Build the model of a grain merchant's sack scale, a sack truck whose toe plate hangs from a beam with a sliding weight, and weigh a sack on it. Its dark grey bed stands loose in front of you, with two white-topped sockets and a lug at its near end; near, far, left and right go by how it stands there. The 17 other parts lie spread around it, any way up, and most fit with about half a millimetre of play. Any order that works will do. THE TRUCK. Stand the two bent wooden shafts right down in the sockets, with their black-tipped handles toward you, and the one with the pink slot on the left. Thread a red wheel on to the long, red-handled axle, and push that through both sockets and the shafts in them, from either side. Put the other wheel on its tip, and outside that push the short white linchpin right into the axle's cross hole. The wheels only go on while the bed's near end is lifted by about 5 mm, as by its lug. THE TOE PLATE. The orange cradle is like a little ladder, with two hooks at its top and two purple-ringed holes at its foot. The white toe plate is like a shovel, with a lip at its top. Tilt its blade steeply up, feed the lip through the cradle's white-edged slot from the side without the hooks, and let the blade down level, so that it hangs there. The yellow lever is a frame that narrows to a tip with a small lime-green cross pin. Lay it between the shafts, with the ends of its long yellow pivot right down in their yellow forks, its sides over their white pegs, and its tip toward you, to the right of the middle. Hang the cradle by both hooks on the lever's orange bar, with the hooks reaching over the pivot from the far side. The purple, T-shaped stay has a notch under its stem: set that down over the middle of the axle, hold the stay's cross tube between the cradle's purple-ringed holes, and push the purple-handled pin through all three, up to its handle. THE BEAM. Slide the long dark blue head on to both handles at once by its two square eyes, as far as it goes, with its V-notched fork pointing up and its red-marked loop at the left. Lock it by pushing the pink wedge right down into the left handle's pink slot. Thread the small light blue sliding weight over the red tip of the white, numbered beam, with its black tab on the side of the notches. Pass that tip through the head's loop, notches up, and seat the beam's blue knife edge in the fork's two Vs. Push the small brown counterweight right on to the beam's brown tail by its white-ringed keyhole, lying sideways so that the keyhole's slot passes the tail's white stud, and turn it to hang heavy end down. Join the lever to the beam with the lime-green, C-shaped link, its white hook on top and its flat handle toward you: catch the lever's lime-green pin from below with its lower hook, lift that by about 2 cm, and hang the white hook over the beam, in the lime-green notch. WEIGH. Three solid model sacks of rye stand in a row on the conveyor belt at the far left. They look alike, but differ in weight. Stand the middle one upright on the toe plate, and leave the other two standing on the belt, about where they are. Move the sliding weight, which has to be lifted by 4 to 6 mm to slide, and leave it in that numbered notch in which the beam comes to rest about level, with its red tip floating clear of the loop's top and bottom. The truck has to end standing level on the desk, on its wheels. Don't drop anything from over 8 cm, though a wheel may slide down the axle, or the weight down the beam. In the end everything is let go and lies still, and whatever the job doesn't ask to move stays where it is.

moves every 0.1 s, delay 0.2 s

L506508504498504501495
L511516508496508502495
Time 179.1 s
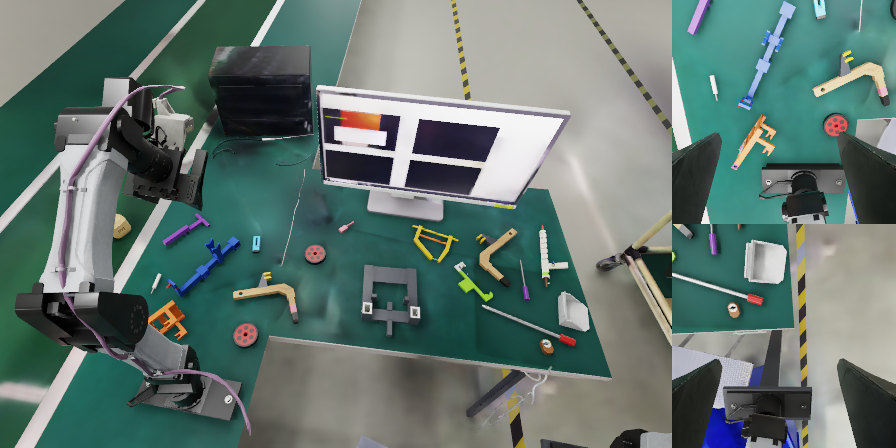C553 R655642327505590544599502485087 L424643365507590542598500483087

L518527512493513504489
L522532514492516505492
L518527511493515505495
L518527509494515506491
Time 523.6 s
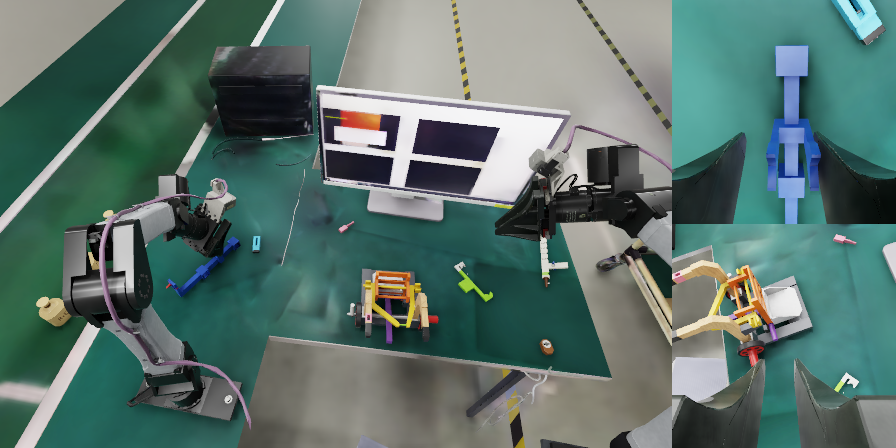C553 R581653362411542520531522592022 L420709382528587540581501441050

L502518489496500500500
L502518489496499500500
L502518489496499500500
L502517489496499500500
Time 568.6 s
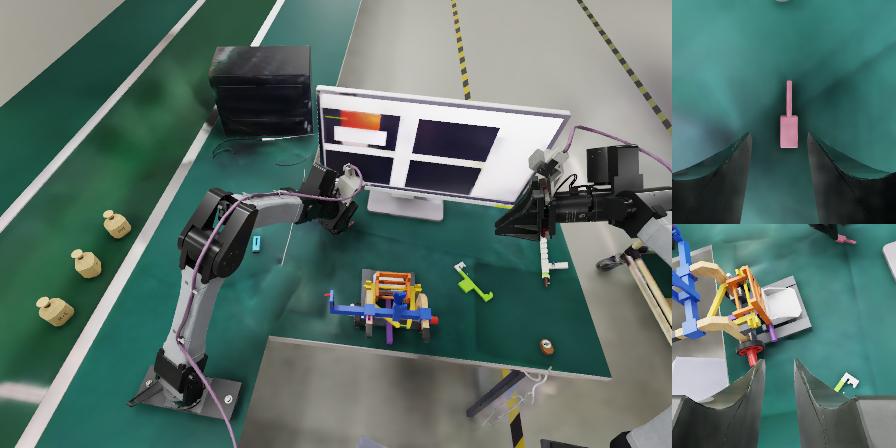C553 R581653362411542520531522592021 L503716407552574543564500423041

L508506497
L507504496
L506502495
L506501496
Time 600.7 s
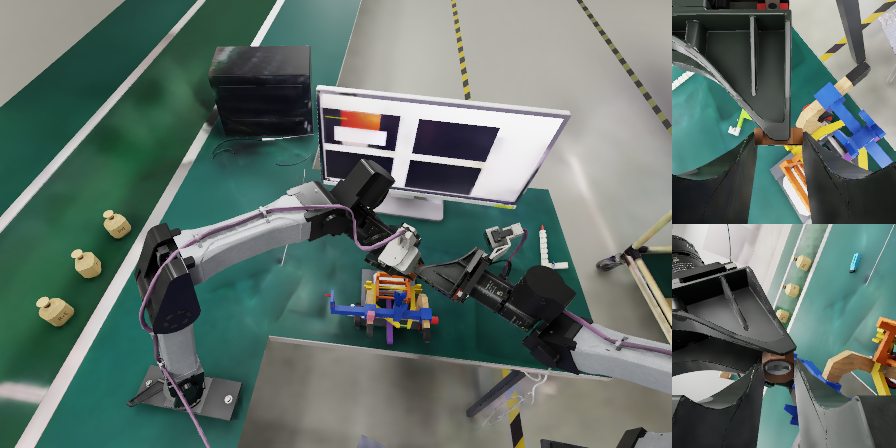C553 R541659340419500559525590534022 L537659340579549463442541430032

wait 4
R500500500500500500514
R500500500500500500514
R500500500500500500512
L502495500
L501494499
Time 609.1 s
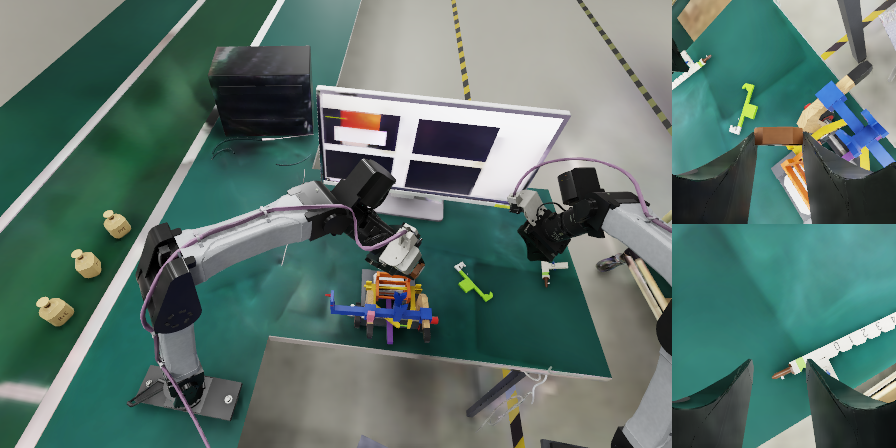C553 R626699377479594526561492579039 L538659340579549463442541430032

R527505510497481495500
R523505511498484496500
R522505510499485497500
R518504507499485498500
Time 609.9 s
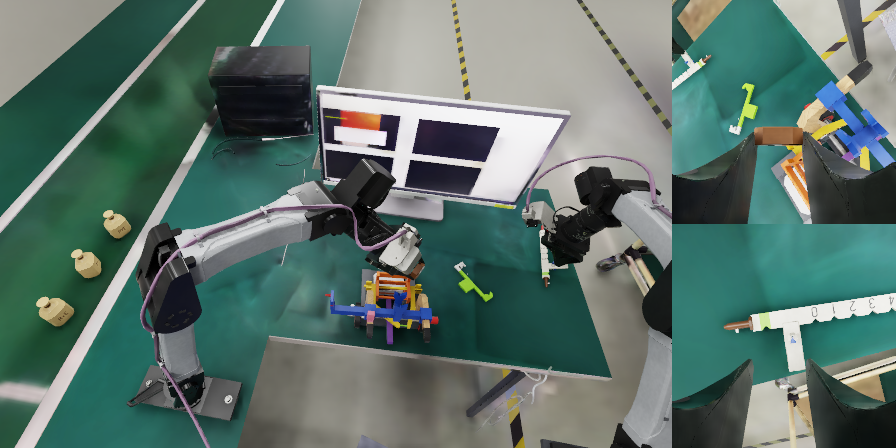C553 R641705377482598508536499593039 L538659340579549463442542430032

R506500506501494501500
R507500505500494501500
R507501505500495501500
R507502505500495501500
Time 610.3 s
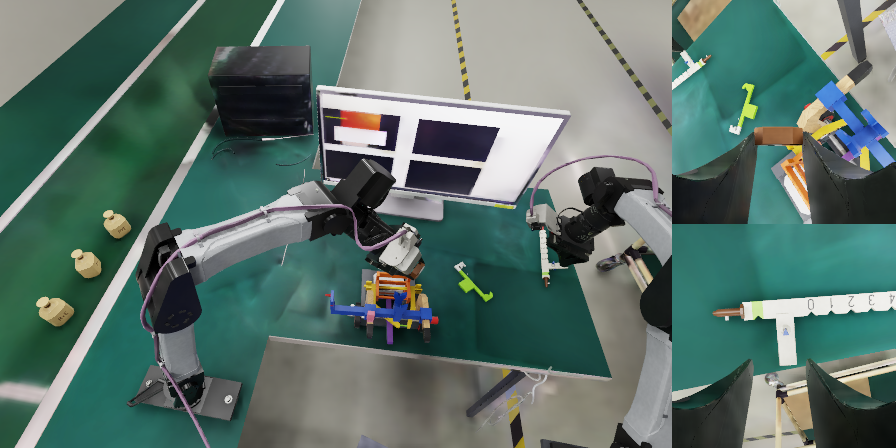C553 R644706377482598505530500595039 L538659340579549463442542430032

R506502505500495501500
R504500505500497501500
R501499506
R500498506
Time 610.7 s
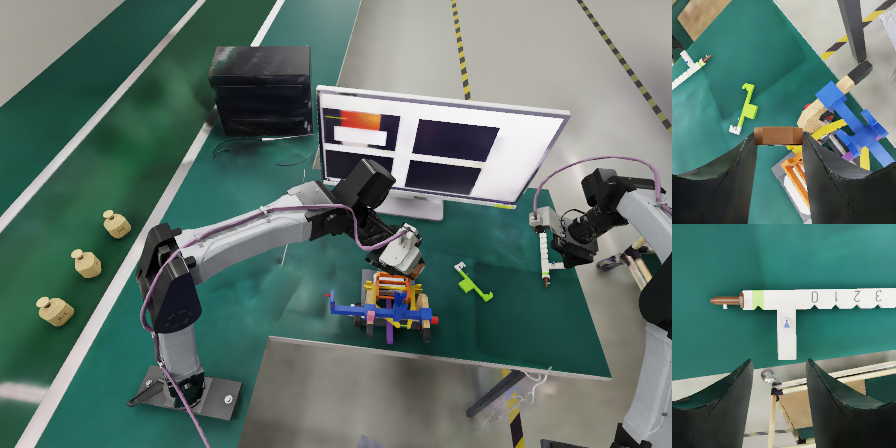C553 R646707377482598502525502597039 L538659340579549463442542430032

R499498506
R499499505
R499499503
R499500502
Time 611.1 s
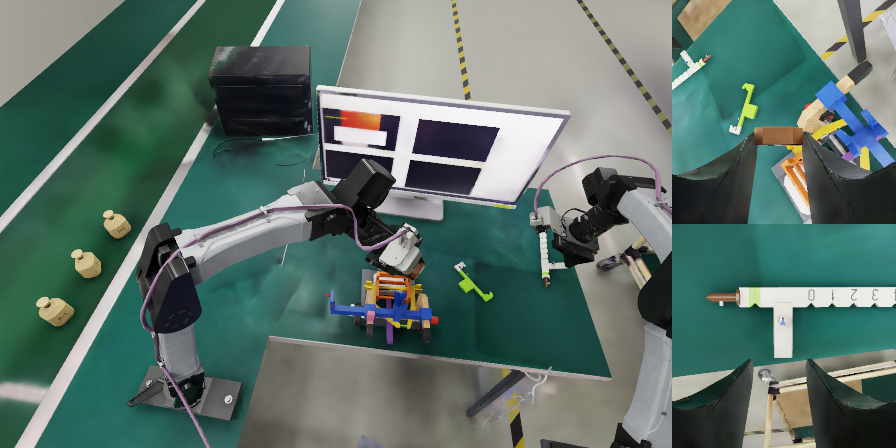C553 R646707378482598503525502597039 L538659340579549463442542430032

R499500502
hold
hold
hold
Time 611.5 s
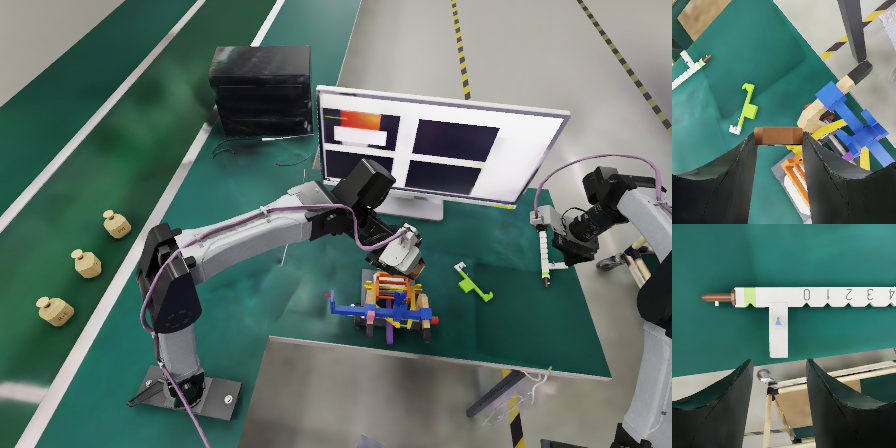C553 R647707378482598503525501597039 L538659340579549463442542430032

hold
hold
hold
hold
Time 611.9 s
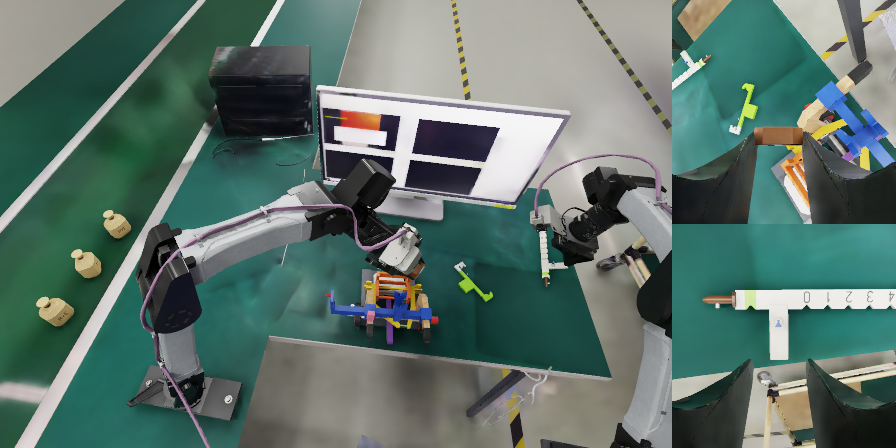C553 R646707378481598503525502597039 L538659340579549463442542430032

R501506500
R502512500
R502517498499500499500
R502521495
R502520494497500499500
R502517494497500499500
R502516495
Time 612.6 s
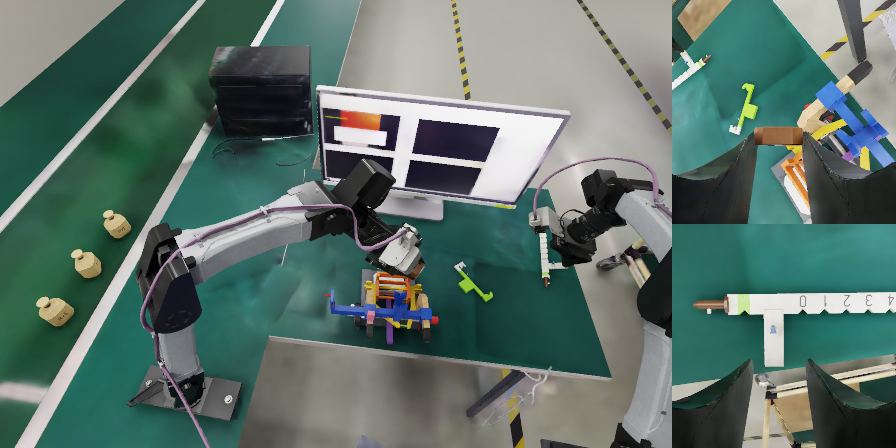C553 R647710379481598504525501597039 L538659340579549463442542430032

R502514495
R502514495
R502515495
R502514495
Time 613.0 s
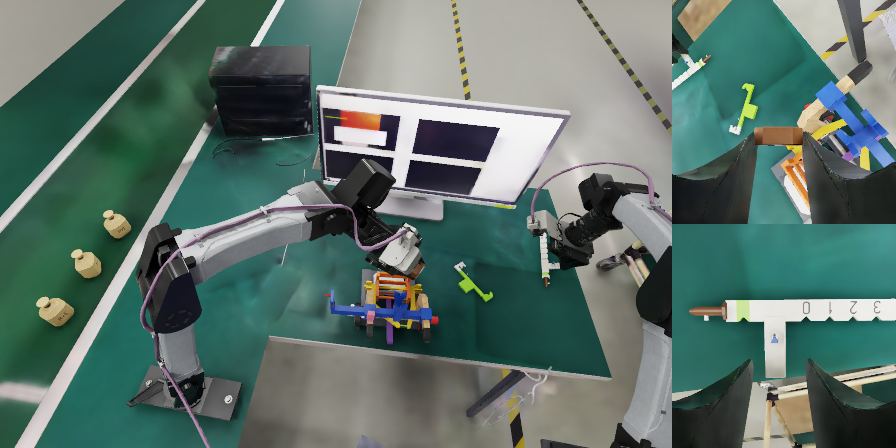C553 R647713379481598504525501597039 L538659340579549463442542430032

R502512494
R502509495
R502507495
R502507496
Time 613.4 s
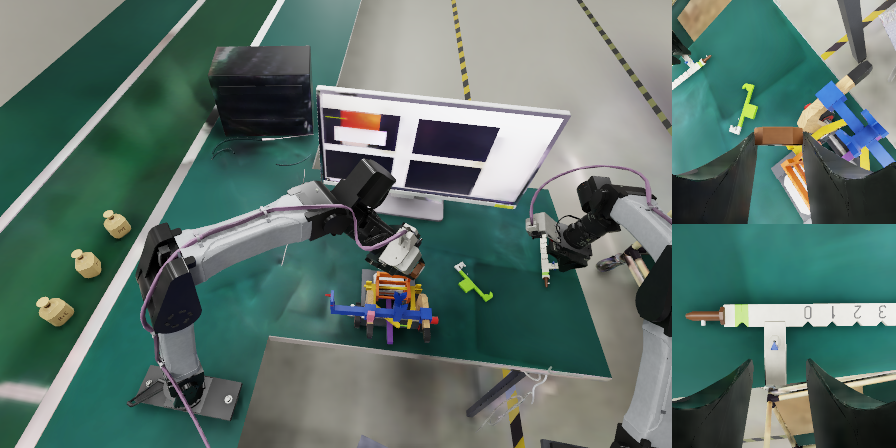C553 R647715379481598503525502597039 L538659340579549463442542430032

R502507496
R502506496
R502504497
R502502499
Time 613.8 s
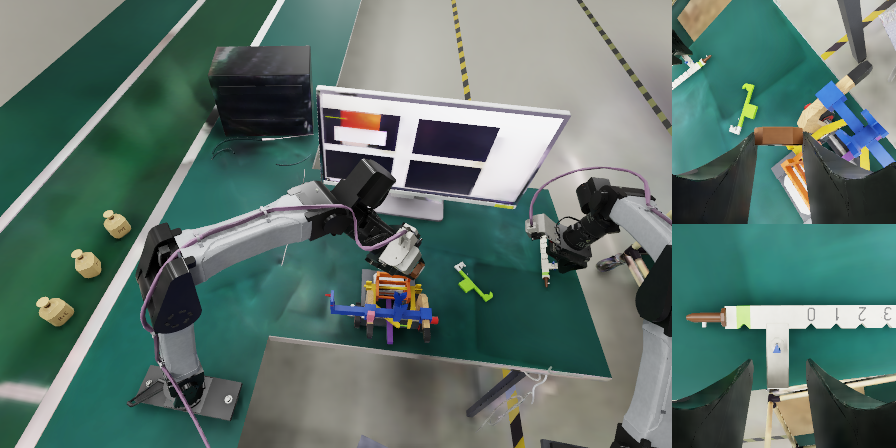C553 R647716378481598502525503597039 L538659340579549463442542430032

hold
hold
hold
hold
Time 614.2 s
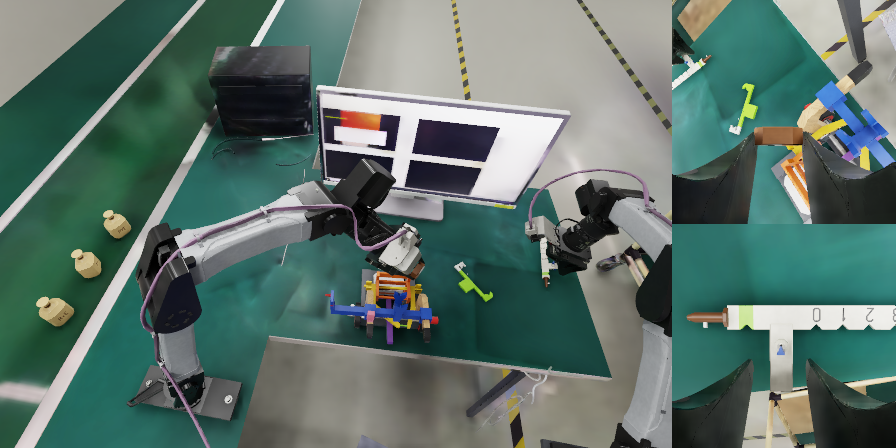C553 R647717377482598502525503597039 L538659340579549463442542430032

R500499501500500500461
R500499501500500500461
R500499501501500500483
R500499501500500500486
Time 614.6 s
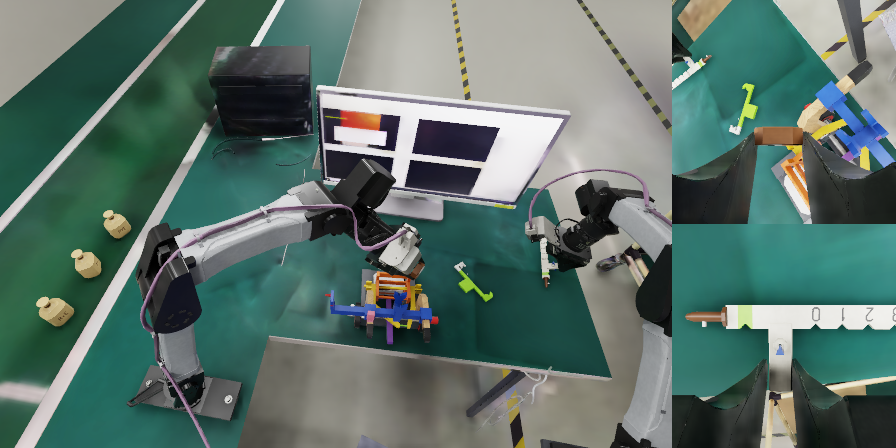C553 R647717377482598502525503597016 L538659340579549463442542430032

R499499500500500500486
R499499500500500500486
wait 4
R500487500 L487498506
R500476499 L475495512
R489469498500503501490 L469493499498500500490
R479467497500506502490 L470493485496500500490
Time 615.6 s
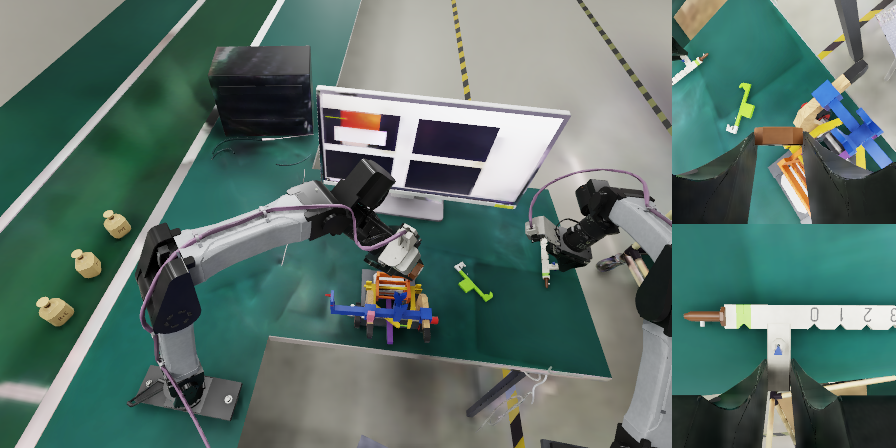C553 R647716377482598500525504597016 L536659340578550463441540430032

R471465493500510503490 L471499470493500503490
R461464491500512504490 L476506463490500505490
R456462488500515506490 L481513459488499507490
R454460484499517507490 L483517457487498508490
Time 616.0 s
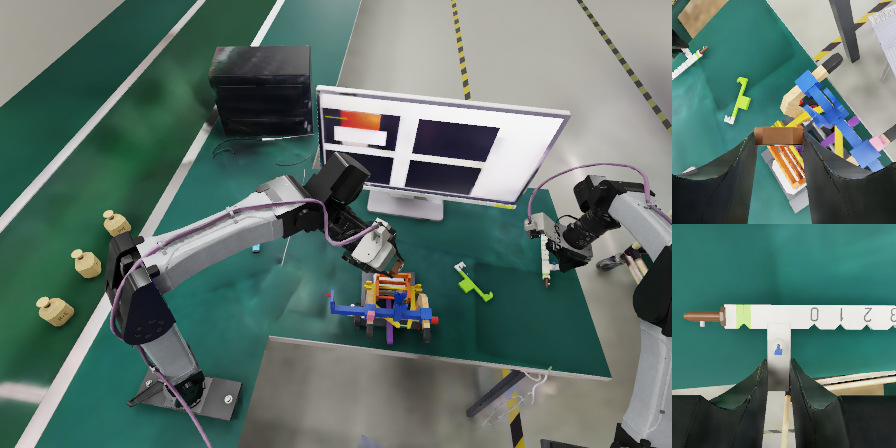C553 R642712373481598494531511594016 L525653335579549463442540429033

R465466486500514506490 L488516471489497507490
R466471482498514506490 L491521474488495509490
R464473478496515506490 L493529474487494511490
R458471474494516506490 L492536467484494513490
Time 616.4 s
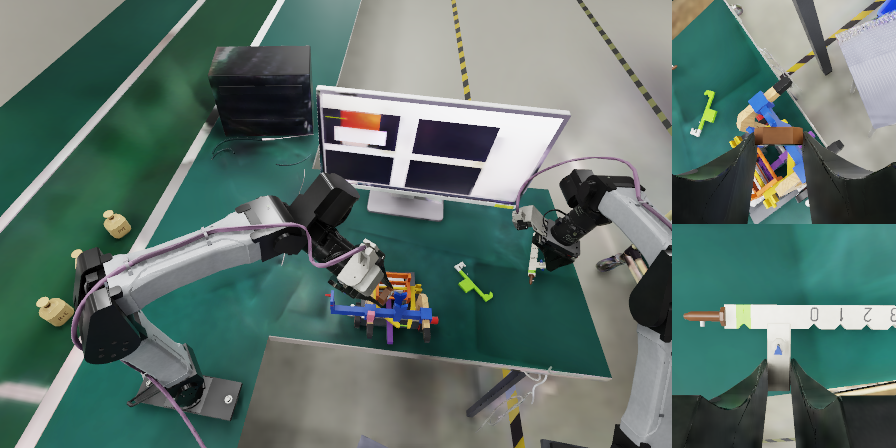C553 R632706370477597494542515590016 L520654323577547458441532426033

R465472479497513505490 L493530478487495511490
R465471479497513505490 L500533482487494512490
R466471475496515505490 L508539483487494511490
R461470471494516506490 L511548479486494514490
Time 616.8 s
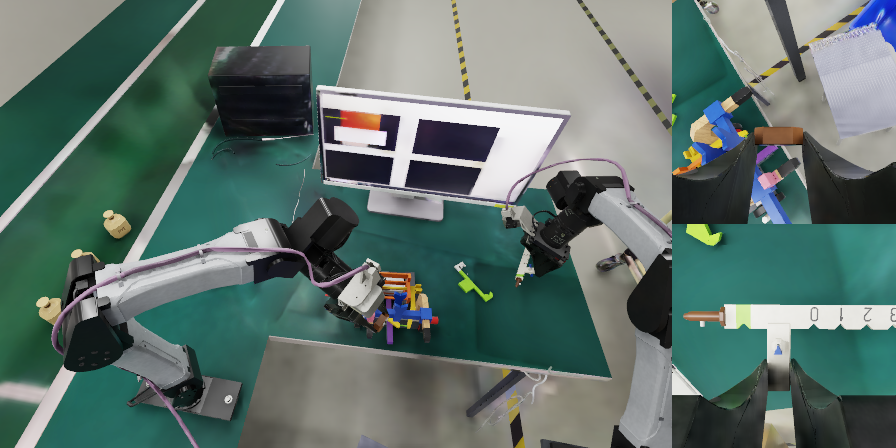C553 R623703365474596491551522583016 L519659314575548454440520423033

R468473477496513505490 L506544486488494514490
R468472476495513505490 L512542489490494513490
R467472472494515505490 L518541489493494511490
R463471466492516505490 L522544485494495510490
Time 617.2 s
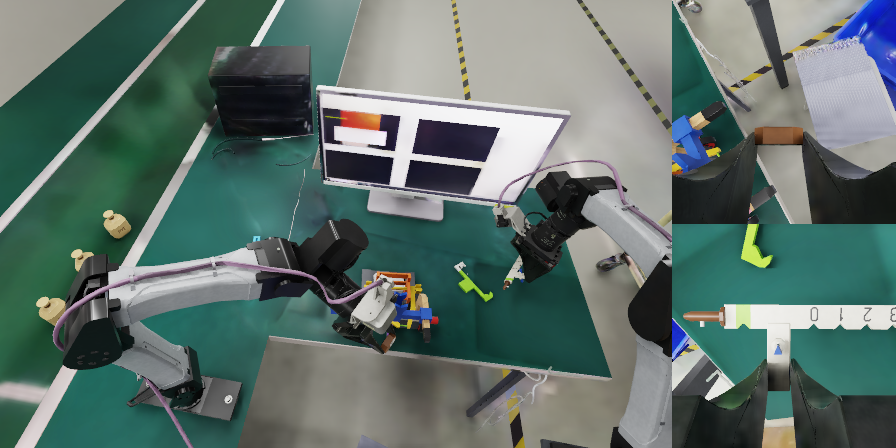C553 R613699358470594487561529574016 L523665306574546451441510420033

R470473474496512505490 L513541491495495511490
R471473473495513505490 L511536495496495511490
R471473470493514504490 L513530495497495509490
R466472465491515504490 L518526493498496507490
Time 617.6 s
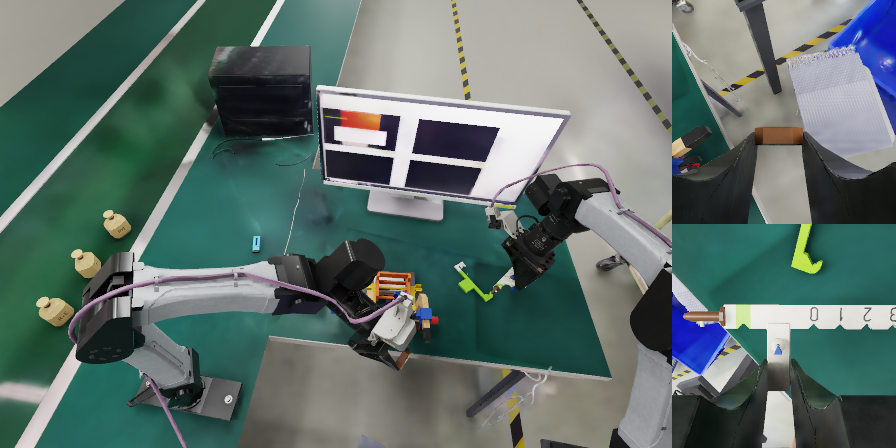C553 R605696351466593483568536564016 L528670301573547450441506419033

R464470462490516504490 L513523497498496507490
R465470460490517504490 L509518502499496505490
R468471461490517503490 L507513506499496504490
R469471460489517502490 L506512505500497503490
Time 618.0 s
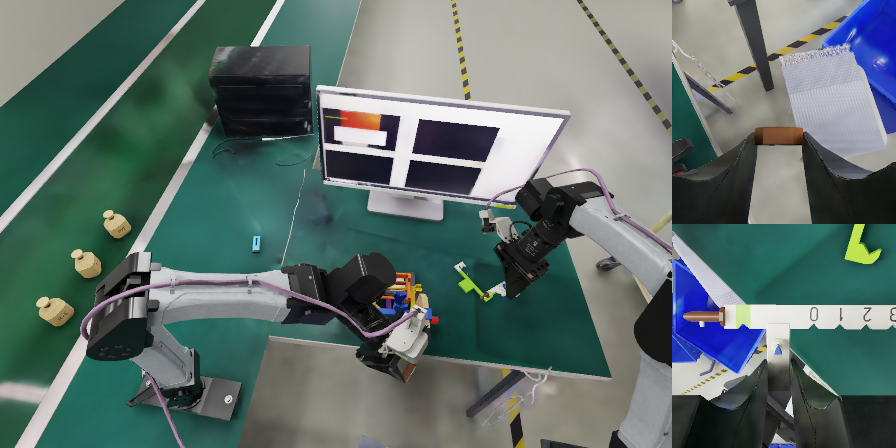C553 R595692341463590478575543550016 L531674298571549450441502419033

R470471459488517502490 L506513505500497504490
R472472460488517502490 L505513505500497504490
R473472459487517501490 L504511504500498503490
R474472457486517501490 L502507502
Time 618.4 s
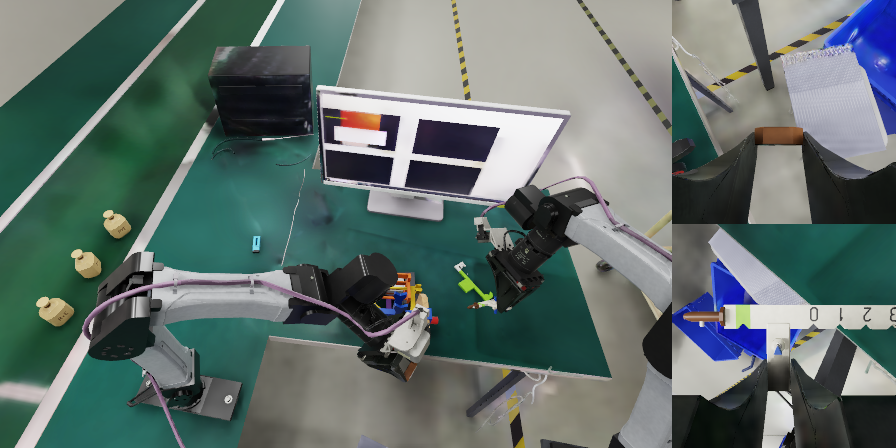C553 R587687330461588473582547534016 L532675298571550451442501418033

R476474461488516501490 L502502501
R477474460487516500490
R477473458485517499490
R480476463487515499490
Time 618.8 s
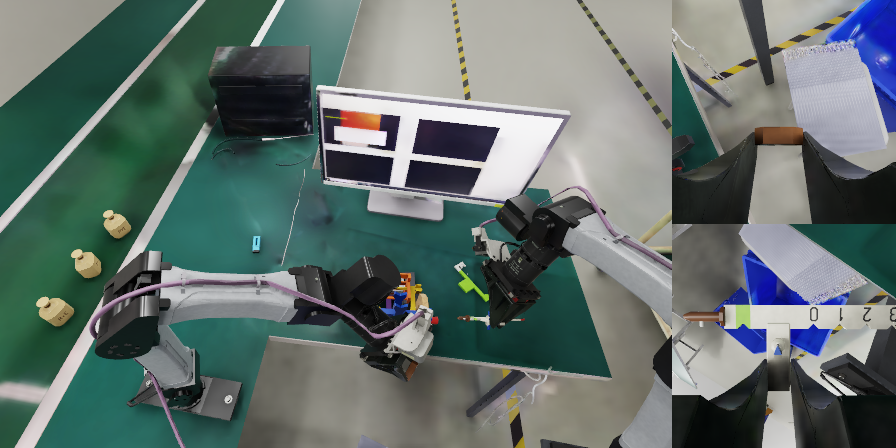C553 R580683320458585468586549516016 L532677299571551452444501417033

R479476462486516498490
R479476459484517497490
R483479466487514498490
R483478466486515497490
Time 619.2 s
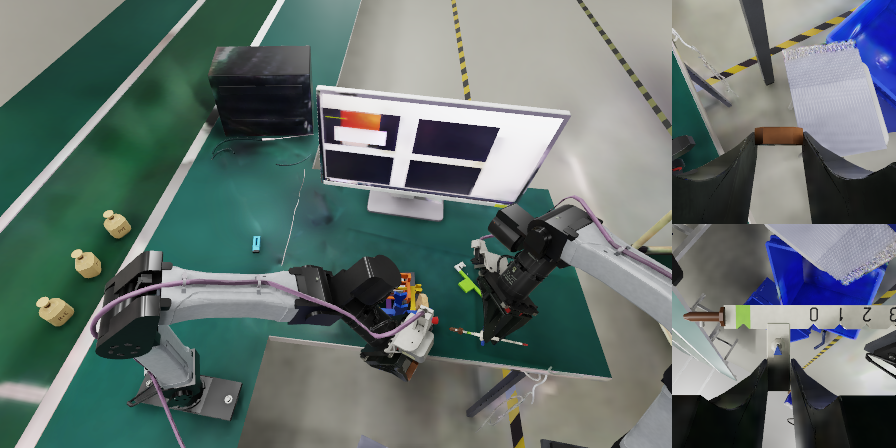C553 R574679311457582462589546500016 L533677299571551452444501417033

R482478465484516495490
R478478461481517493490
R477479462480518492490
R476481466480519491490
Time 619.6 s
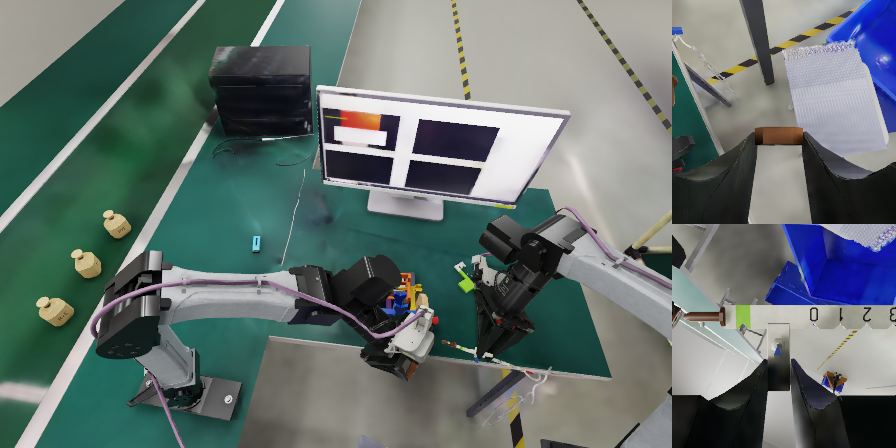C553 R567675300457578455590538479016 L533677299571551452444501417033

R477483470481519491490
R483485477485515493490
R485487481486513494490
R487488483488511494490
